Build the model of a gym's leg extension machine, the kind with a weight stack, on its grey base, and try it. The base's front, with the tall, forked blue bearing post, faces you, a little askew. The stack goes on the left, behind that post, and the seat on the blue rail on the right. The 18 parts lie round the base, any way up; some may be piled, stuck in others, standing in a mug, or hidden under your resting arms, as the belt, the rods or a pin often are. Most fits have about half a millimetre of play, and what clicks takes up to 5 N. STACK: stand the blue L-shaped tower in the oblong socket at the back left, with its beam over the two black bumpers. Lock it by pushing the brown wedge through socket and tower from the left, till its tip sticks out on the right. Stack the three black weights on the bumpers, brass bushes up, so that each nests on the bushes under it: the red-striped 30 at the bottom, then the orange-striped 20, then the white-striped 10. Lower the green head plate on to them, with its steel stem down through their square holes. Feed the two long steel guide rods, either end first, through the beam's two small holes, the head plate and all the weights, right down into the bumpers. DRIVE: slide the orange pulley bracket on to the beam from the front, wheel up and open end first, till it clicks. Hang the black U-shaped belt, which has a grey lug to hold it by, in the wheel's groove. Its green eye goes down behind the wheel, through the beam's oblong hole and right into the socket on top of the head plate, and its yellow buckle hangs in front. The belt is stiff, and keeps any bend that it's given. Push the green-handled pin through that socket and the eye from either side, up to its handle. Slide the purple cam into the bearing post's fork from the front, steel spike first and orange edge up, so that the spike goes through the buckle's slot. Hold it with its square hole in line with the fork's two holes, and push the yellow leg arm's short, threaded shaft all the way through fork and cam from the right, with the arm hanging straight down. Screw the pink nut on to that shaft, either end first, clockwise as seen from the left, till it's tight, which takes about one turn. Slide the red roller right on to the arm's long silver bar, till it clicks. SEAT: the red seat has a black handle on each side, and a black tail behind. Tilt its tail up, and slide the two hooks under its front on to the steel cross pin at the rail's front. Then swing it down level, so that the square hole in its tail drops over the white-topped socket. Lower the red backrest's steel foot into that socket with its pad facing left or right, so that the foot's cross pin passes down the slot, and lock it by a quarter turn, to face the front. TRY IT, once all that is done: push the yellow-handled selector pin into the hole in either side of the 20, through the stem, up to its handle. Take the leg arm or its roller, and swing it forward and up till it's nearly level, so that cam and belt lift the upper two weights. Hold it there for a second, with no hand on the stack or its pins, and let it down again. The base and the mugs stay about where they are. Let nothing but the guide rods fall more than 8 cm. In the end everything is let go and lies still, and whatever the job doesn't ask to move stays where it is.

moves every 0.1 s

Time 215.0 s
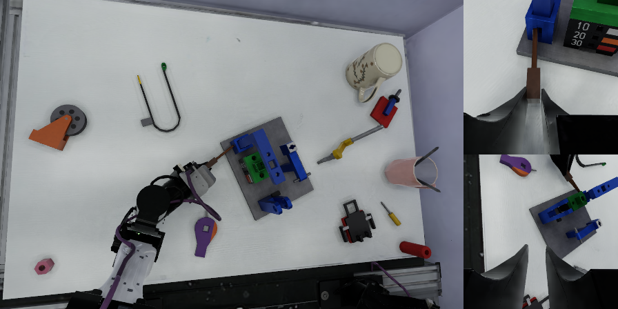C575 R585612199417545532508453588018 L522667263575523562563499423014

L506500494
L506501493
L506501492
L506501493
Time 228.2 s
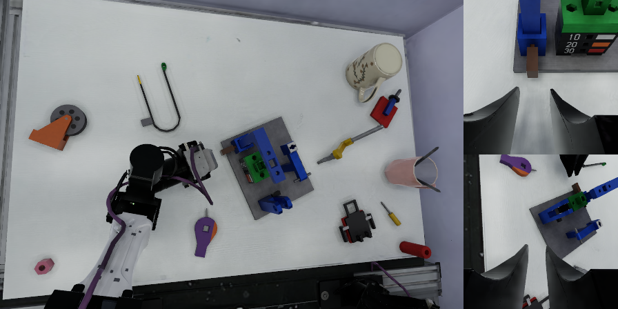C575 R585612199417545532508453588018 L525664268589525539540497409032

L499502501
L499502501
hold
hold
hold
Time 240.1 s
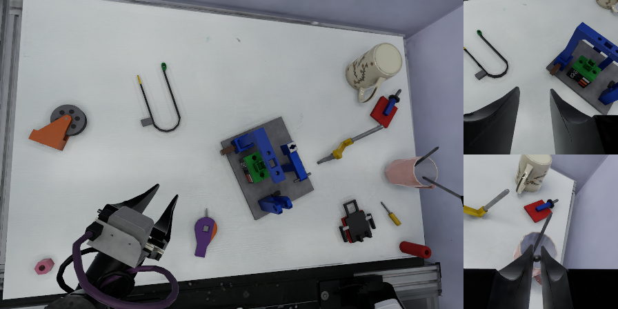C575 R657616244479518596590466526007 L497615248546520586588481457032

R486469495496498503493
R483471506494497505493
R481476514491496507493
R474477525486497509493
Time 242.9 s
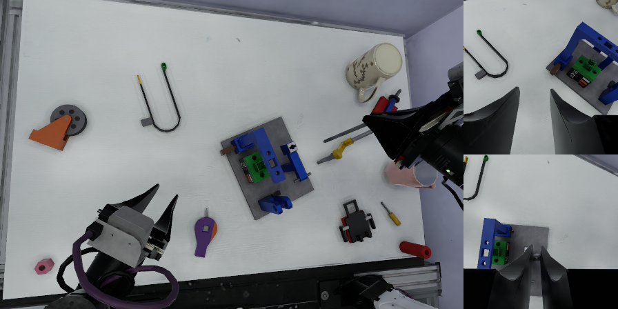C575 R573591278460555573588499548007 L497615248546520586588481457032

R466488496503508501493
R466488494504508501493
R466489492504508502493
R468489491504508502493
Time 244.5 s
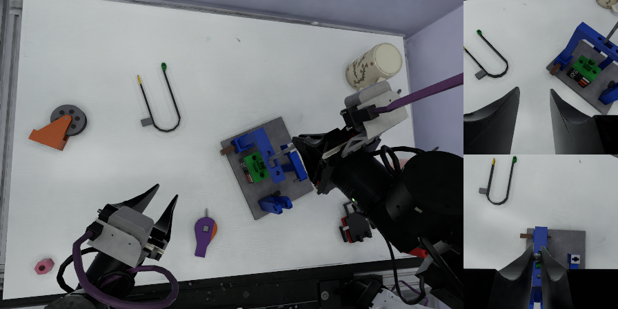C575 R546597269462556574589500546007 L497615248546520586588481457032

R505488502507505504493
R505488503506504503493
R504488503506504503493
R504488503506504503493
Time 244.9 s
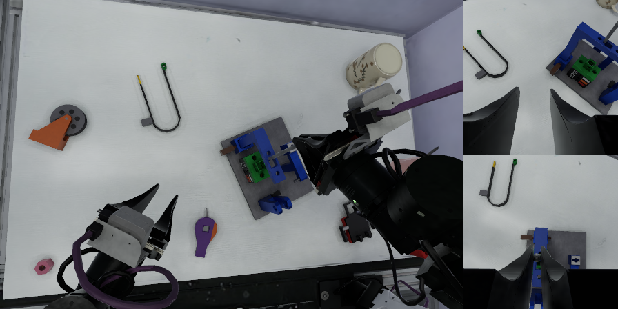C575 R546597269462555574589501545007 L497615248546520586588481457032

R504488503506504502493
R505488502505504502493
R505488501505504502493
R504488500504503502493
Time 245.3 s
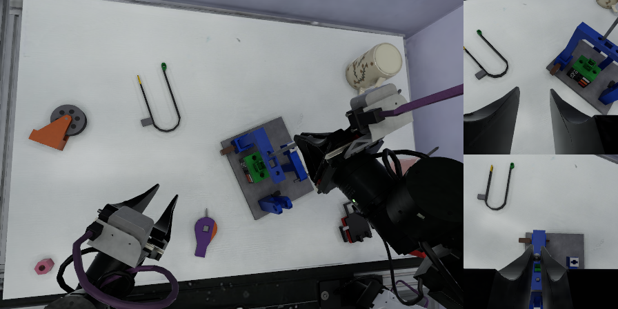C575 R547596270463553577590500543007 L497615248546520586588481457032

R503490500503502502493
R501493500
R500498501
hold
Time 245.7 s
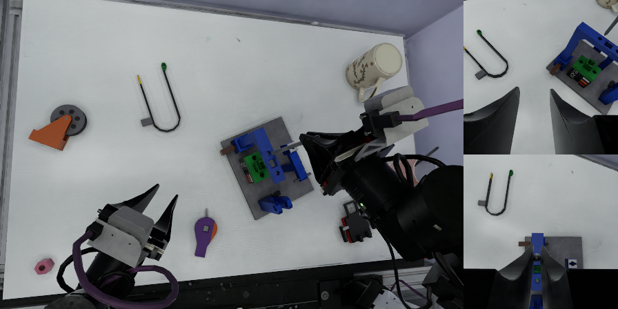C575 R548594270464550579591501542007 L497615248546520586588481457032

R499502500
hold
R499501500
R499501500
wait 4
R498505501
R498508501501500500493
R498510501
R498512500
R500507499
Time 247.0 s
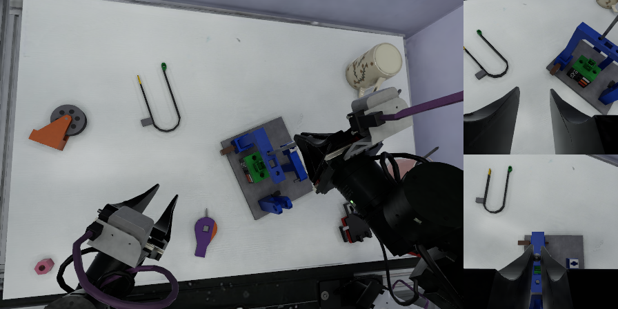C575 R547598270464551578591500542007 L497615248546520586588481457032

R501501499
R501499498
R501500497
R503500498
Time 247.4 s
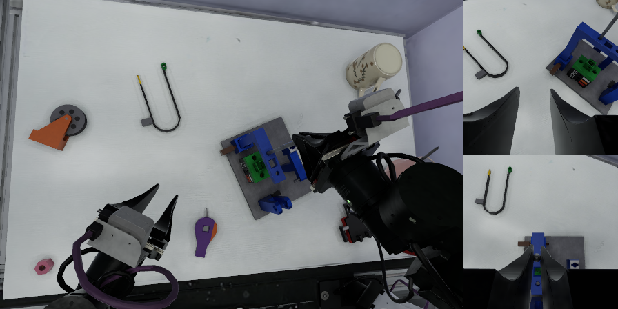C575 R547598270464550579591500541007 L497615248546520586588481457032

R505501500
R502501499
R500501497
R500503498
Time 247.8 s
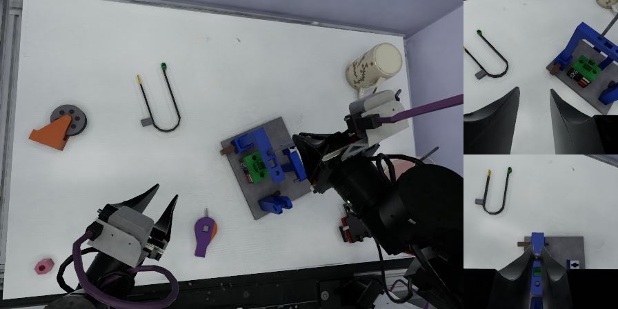C575 R547599270464550579591500541007 L497615248546520586588481457032

R501504499
R502503499
R502500499
R502498499
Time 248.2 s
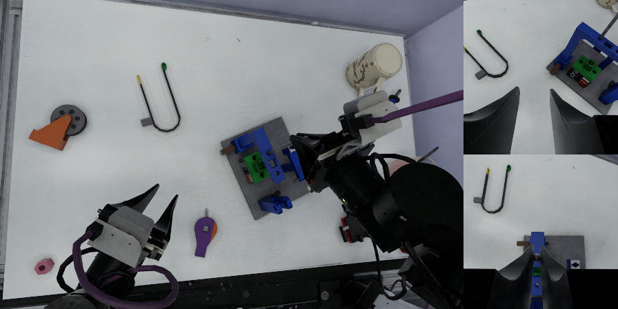C575 R547600270465551579591500541007 L497615248546520586588481457032

R502497499
R502497499
R502497499
R502497499
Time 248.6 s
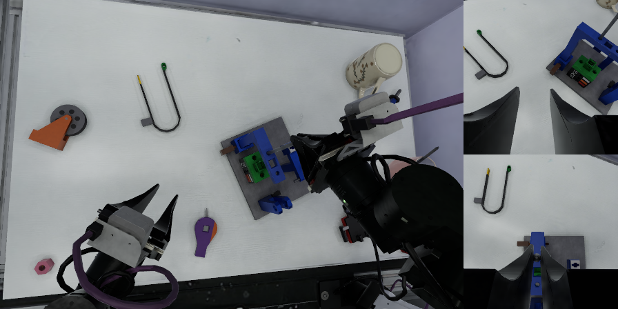C575 R547600270464550579591500541007 L497615248546520586588481457032

R501497499
hold
hold
R500502501
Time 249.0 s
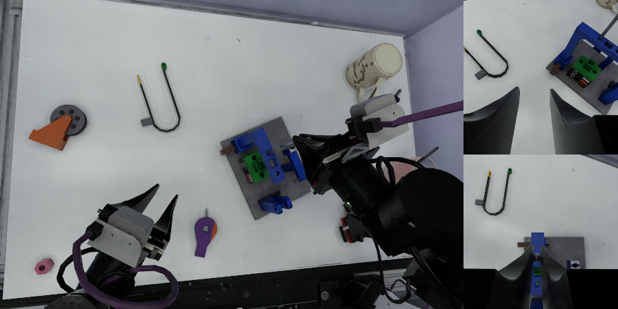C575 R547599270464549579591501541007 L497615248546520586588481457032

R500502501
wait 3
R499507500
R499513500
R499518500
R499518500
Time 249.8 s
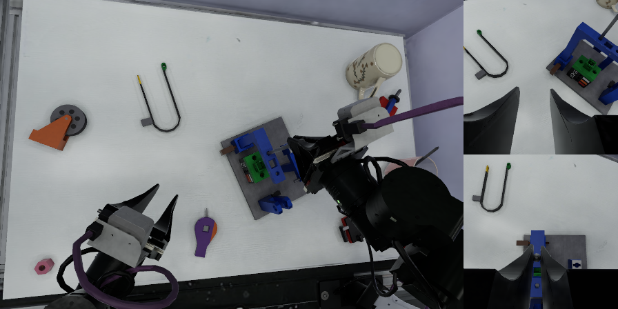C575 R547605270464550579591500542007 L497615248546520586588481457032

R500515500
R500513500
R500513500
R500513501
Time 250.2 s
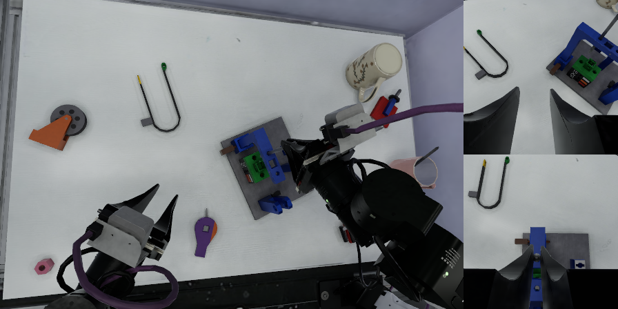C575 R547611270464550578591500542007 L497615248546520586588481457032

R499514501
R499514501
R499514501
R500514501
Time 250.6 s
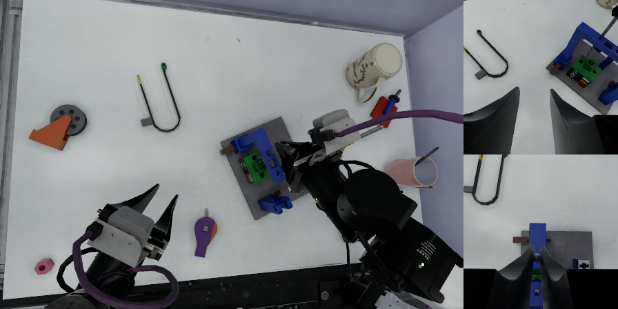C575 R547618270464551578591500542007 L497615248546520586588481457032

R500513501
R500513501
R499511501
R500510501
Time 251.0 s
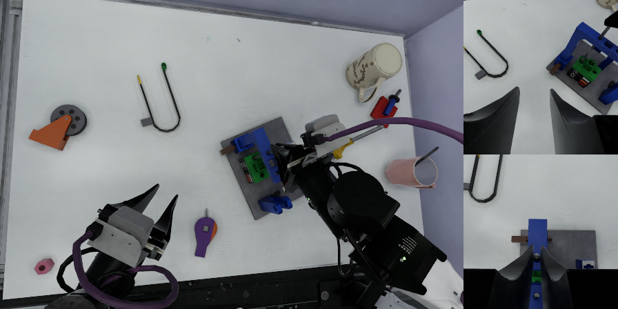C575 R547623270464550579591500542007 L497615248546520586588481457032

R500509501
R500504501
R500503501
R500504501
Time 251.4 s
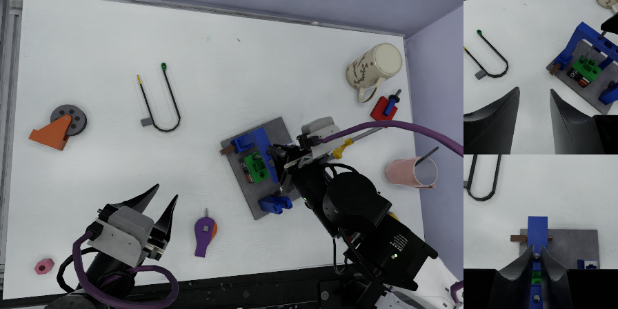C575 R547626270464550579591500542007 L497615248546520586588481457032

R500506501
R500507501
R500504501
R500502501
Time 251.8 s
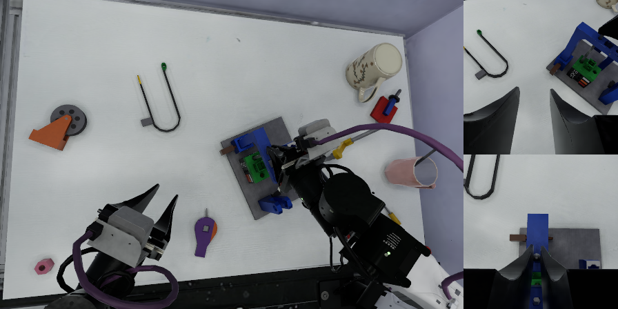C575 R547628270464550579591500542007 L497615248546520586588481457032

hold
hold
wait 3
R500500501500500500514
R501501501500500500514
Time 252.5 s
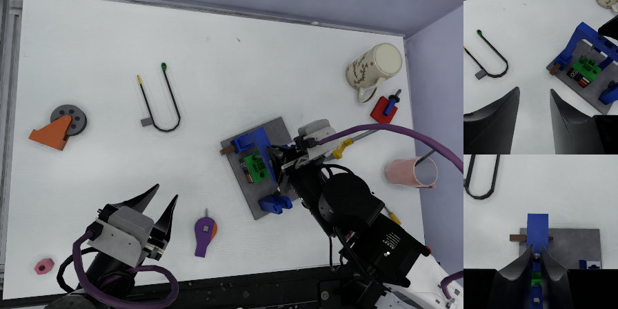C575 R547628270463549579591500542013 L497615248546520586588481457032

R501501501500500500513
R502503499
R502505497
R502506497498500498500
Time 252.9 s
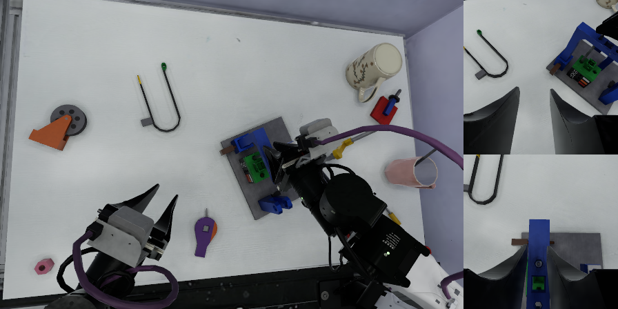C575 R546627271463548580591501542020 L497615248546520586588481457032

R504505494494500496500
R506503492490500495500
R507500489486500493500
R505494488484500493500
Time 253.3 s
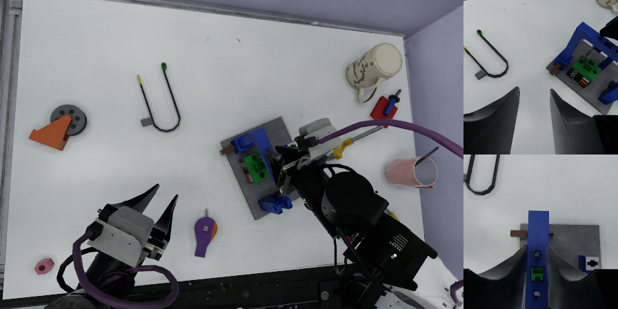C575 R547626269464553577590500543020 L497615248546520586588481457032

R506499485481500492500
R510512482478500489500
R511522483480501489500
R512523483481501490500
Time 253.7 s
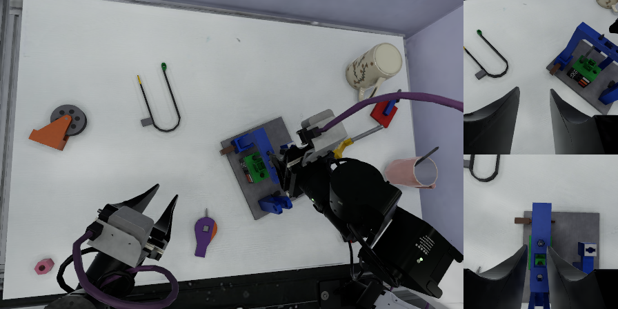C575 R548623265466564569590501543020 L497615248546520586588481457032

R511520484483501491500
R509514486485501493500
R508511488487501493500
R507511489488501494500
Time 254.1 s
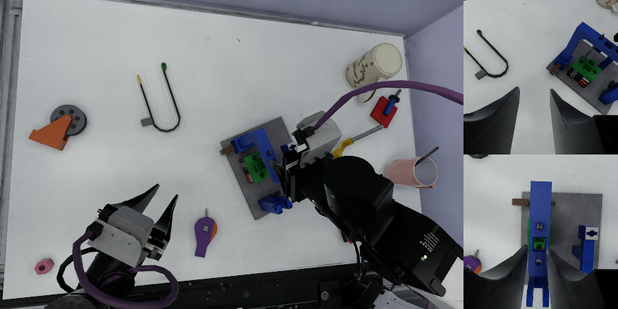C575 R550626262470572562590501543020 L497615248546520586588481457032

R507511489488501494500
R506511489488501494500
R505510492490502495500
R505509495492502496500
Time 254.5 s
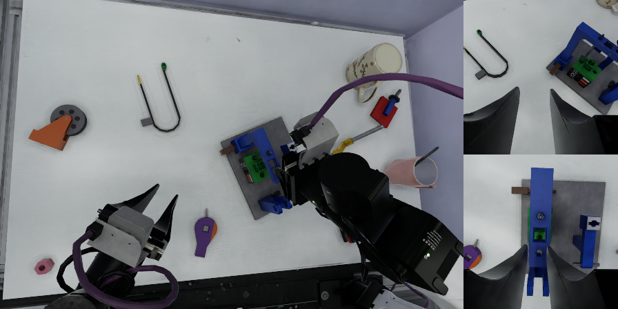C575 R551627260472577557590500544020 L497615248546520586588481457032

R504508497494502497500
R503507498495501497500
R502506499495501498500
R502505499496501498500
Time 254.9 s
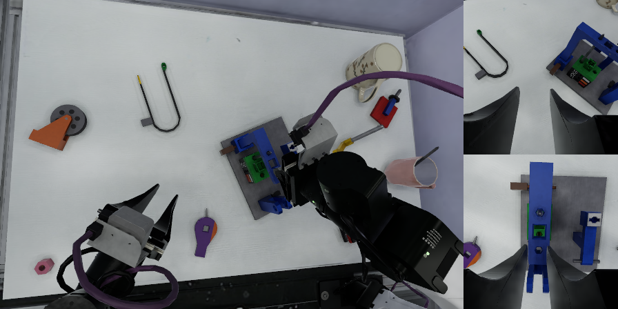C575 R551627259473579555590501543020 L497615248546520586588481457032

R502505499496501498500
R502504499498501498500
hold
hold
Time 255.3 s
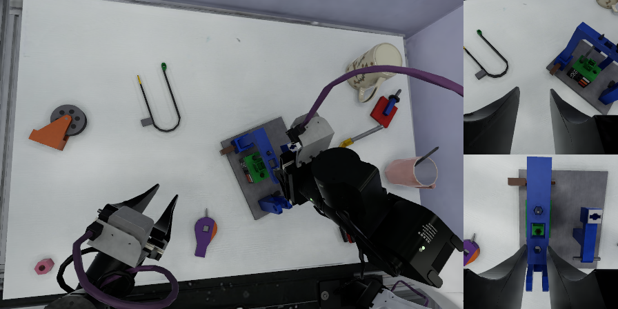C575 R552629259475581553591500543020 L497615248546520586588481457032

hold
hold
hold
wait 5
R509494504505501498516
